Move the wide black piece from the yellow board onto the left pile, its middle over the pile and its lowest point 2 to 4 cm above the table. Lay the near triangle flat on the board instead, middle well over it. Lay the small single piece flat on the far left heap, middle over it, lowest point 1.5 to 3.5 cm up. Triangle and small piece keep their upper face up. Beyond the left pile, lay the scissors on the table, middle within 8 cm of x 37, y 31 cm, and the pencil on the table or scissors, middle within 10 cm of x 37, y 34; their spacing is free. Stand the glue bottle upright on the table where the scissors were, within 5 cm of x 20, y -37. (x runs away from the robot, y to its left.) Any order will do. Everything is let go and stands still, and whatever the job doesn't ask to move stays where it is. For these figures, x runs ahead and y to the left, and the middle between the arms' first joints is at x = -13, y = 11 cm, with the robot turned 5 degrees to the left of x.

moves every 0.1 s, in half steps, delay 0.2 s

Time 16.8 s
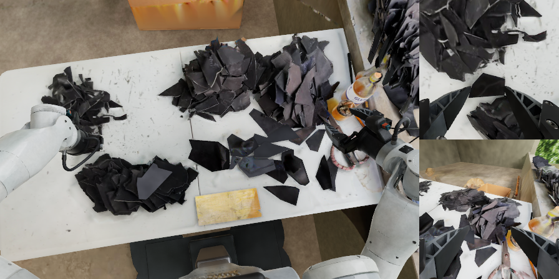C576 R590705316459558570586500550079e586693203 L406740302500600505600500508065e396627239

L504498500
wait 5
L493484513502500500500
L487468527504500500500
L467468565512498501500
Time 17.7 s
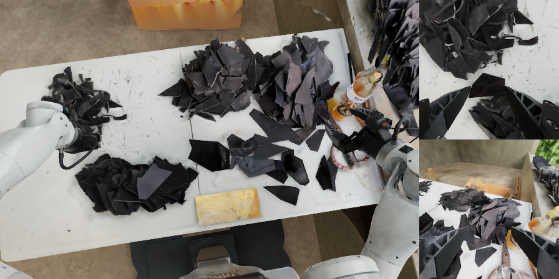C576 R590705316459558570586500550079e586693203 L406736302500600506600499508065e395625238

L455476594518498502500
L443490607520498504500
L441500611520500504500
L444510599518498504500
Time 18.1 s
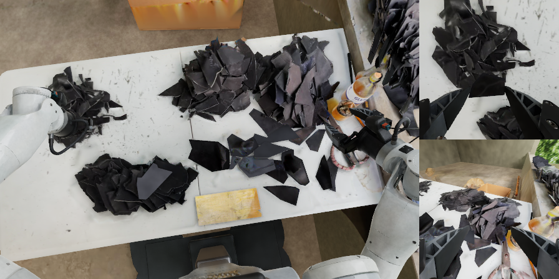C576 R590705316459558570586500550079e586693203 L400731317500599515600499508065e398626242

L447516585516498504500
L467526551508498503500
L482532522
L493528505
